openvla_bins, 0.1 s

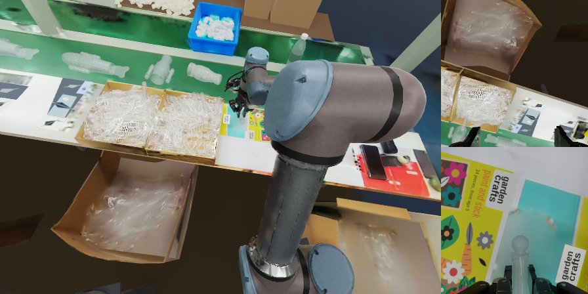R 95 -153 958, -10 49 86, -98 9 -16, 22. L -452 -45 355, -17 2 98, -98 14 -17, 87. Camera 757, 9 -50 -86

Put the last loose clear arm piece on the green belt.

131 120 120 128 129 130 0 128 128 128 128 128 128 255
